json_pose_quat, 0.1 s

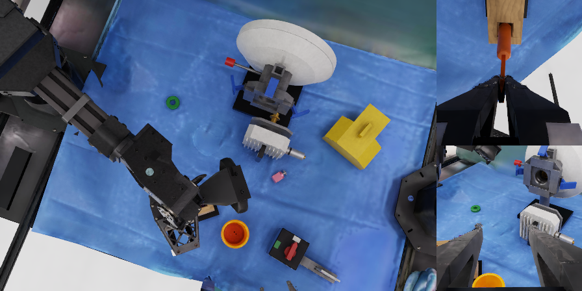R -252 -113 270, 85 51 -8, 51 -86 0, 37. L -187 100 185, -10 16 -98, -80 -60 -2, 3. Camera -185 8 911, 19 6 -98, 31 -95 0
{"right": {"position": [-0.252, -0.113, 0.270], "rotation": [0.182, -0.709, -0.195, -0.652], "gripper": 0.037}, "left": {"position": [-0.187, 0.100, 0.185], "rotation": [0.049, -0.892, 0.443, 0.079], "gripper": 0.003}}

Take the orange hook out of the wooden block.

{"right": {"gripper": 0.036}, "left": {"position": [-0.180, 0.099, 0.235], "rotation": [0.012, -0.870, 0.482, 0.104], "gripper": 0.000}}
